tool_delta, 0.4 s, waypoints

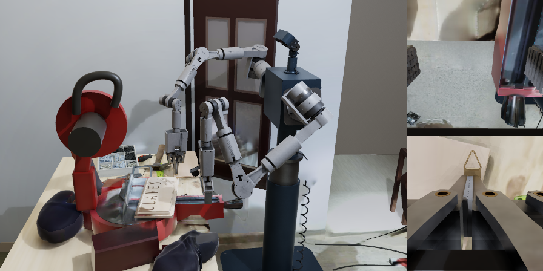R -130 804 1738, -4 100 7, -94 -2 -33, 0. L 10 701 1289, 1 100 0, -11 0 99, 81. Camera 838, 0 34 94, 100 0 0

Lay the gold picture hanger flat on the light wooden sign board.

R484481501503500525500 L500500500500500500500
